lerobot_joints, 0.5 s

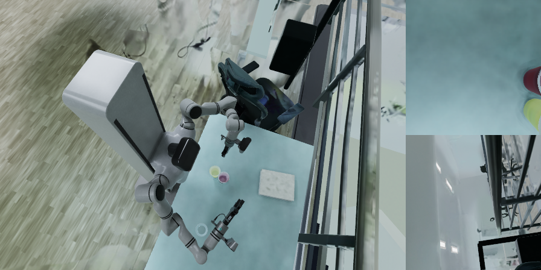R joints 28 113 -51 -54 -78 -98 184, 397 -93 292, 31 94 11, -11 15 -98, 64. L joints -41 -84 95 117 100 117 -232, 235 180 172, -4 -15 -99, -25 -96 15, 31. Camera 266 -294 1454, -15 39 -91, 93 36 0
{"right_j1.pos": 28.1, "right_j2.pos": 112.9, "right_j3.pos": -51.1, "right_j4.pos": -53.9, "right_j5.pos": -77.9, "right_j6.pos": -97.8, "right_j7.pos": 183.9, "right_grip.pos": 99, "left_j1.pos": -41.2, "left_j2.pos": -84.3, "left_j3.pos": 95.4, "left_j4.pos": 116.7, "left_j5.pos": 100.2, "left_j6.pos": 117.0, "left_j7.pos": -232.4, "left_grip.pos": 49}

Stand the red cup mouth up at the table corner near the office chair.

{"right_j1.pos": 28.1, "right_j2.pos": 112.9, "right_j3.pos": -51.1, "right_j4.pos": -53.9, "right_j5.pos": -77.9, "right_j6.pos": -97.8, "right_j7.pos": 183.9, "right_grip.pos": 100, "left_j1.pos": -56.9, "left_j2.pos": -86.6, "left_j3.pos": 103.7, "left_j4.pos": 109.2, "left_j5.pos": 98.2, "left_j6.pos": 111.8, "left_j7.pos": -241.0, "left_grip.pos": 50}
